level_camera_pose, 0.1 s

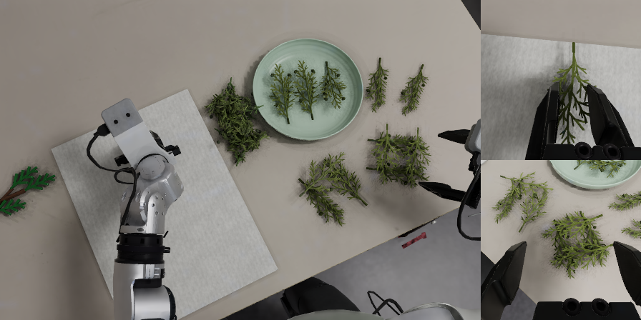R 302 822 251, -73 58 35, 44 1 90, 82. L -169 889 310, -30 71 63, 89 -2 45, 25. Camera 926, 0 96 29, 100 0 0
R576706313427558535544501590082 L458722327470571563589498545025

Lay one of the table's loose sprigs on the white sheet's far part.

L456722328466570563588500547000
